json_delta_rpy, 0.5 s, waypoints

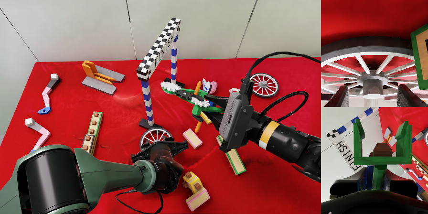R 287 -100 254, 68 66 -31, -57 21 -79, 24. L 288 31 34, 70 17 -70, -24 97 0, 44. Camera 13 -3 693, 52 3 -85, -1 -100 -4

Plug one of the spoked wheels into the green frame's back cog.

{"right": {"position": {"x": -1.0, "y": -0.6, "z": -2.5}, "rotation": {"roll": -0.2, "pitch": 0.3, "yaw": 0.0}, "grip": 0.00}, "left": {"position": {"x": 0.7, "y": -1.3, "z": -0.1}, "rotation": {"roll": -0.1, "pitch": 0.0, "yaw": 0.0}, "grip": 0.00}}
